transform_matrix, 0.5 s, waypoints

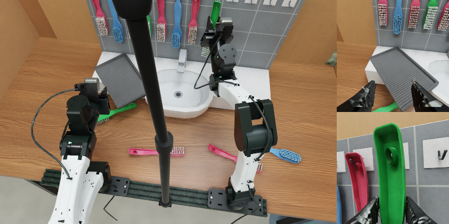R 540 -96 393, 91 21 36, 25 -97 -7, 25. L 257 276 285, 96 10 -25, 10 -99 1, 45. Camera -210 -34 981, 51 7 -86, 13 -99 0
right matrix: -0.329 0.249 0.911 0.540 -0.153 -0.966 0.209 -0.096 0.932 -0.070 0.356 0.393; gripper: 0.025
left matrix: 0.251 0.104 0.962 0.257 0.032 -0.995 0.099 0.276 0.967 0.006 -0.253 0.285; gripper: 0.045

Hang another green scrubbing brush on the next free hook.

right matrix: -0.333 0.259 0.907 0.547 -0.151 -0.964 0.220 -0.093 0.931 -0.064 0.360 0.398; gripper: 0.021
left matrix: 0.250 0.105 0.963 0.257 0.032 -0.994 0.100 0.276 0.968 0.006 -0.252 0.284; gripper: 0.046
